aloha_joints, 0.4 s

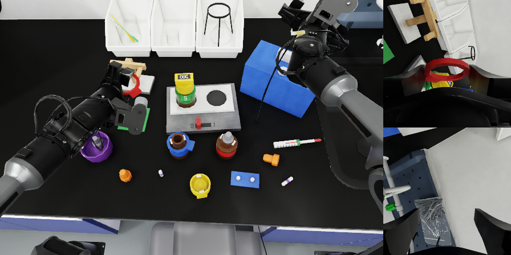R joints 20 105 -85 -83 39 112, 530 -250 281, 91 -34 -25, 40 87 29, 86. L joints -17 74 -46 33 7 68, 374 199 212, 87 -20 -46, 38 -32 87, 63. Camera -9 4 697, 48 6 -87, 4 -100 -4
[-0.305, 1.283, -0.796, 0.580, 0.121, 1.191, 0.74, 0.352, 1.824, -1.477, -1.453, 0.681, 1.955, 1.00]

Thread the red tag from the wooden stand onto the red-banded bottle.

[-0.569, 1.378, -1.150, -0.052, 0.660, 1.245, 0.27, 0.352, 1.824, -1.477, -1.453, 0.681, 1.955, 1.00]
